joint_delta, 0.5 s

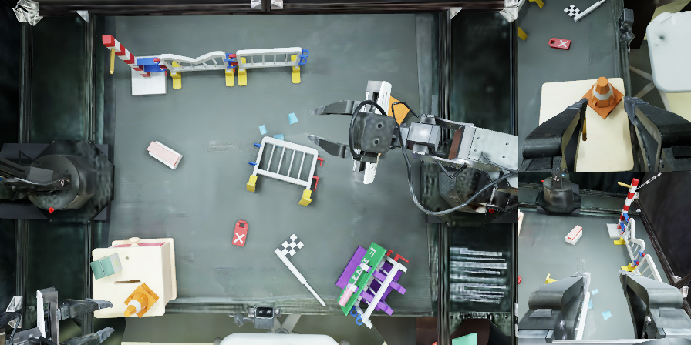R joints -16 -28 38 5 18 -16, 98 -86 280, 21 85 -49, 97 -14 18, 32. L joints -88 -15 33 -128 -80 76, -252 291 213, 4 -77 -64, -100 -4 0, 35. Camera 8 -8 853, 2 3 -100, 0 -100 -3

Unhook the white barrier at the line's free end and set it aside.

R425635340525668411499 L505501495498501507501
